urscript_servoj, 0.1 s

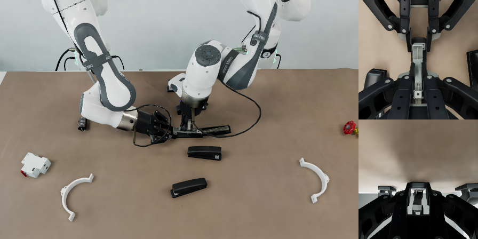R joints -3 25 29 -127 86 138 37, 477 -25 15, 1 85 -53, -100 2 0, 29. L joints -30 17 -12 -116 -5 139 57, 479 11 56, 0 -16 -99, -100 1 0, 12. Camera 1038 -34 891, -58 3 -81, 3 100 2
servoj([-0.0608, 0.4366, 0.4977, -2.2092, 1.5094, 2.4130, 0.6505]) # right
rq_move(170) # right
servoj([-0.5183, 0.2918, -0.2148, -2.0280, -0.0884, 2.4310, 0.9894]) # left
rq_move(221) # left

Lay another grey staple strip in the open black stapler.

rq_move(255) # right
servoj([-0.5179, 0.2896, -0.2162, -2.0305, -0.0877, 2.4261, 0.9876]) # left
rq_move(255) # left
